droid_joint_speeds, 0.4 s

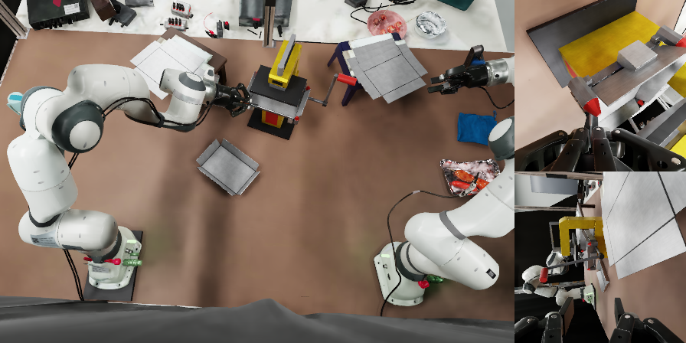R joints -36 44 10 -76 50 73 -39, 603 -601 264, -11 95 -30, -1 -30 -95, 52. L joints -2 30 -35 -114 -84 150 -9, 529 45 183, 8 -86 -50, 79 -25 56, 3. Camera -145 14 1286, 35 0 -94, 5 -100 2

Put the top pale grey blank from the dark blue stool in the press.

[0.00, 0.15, 0.00, 0.25, -0.01, -0.09, 0.05, 0.41, 0.02, -0.05, -0.01, -0.01, 0.01, -0.05, -0.04, 1.00]
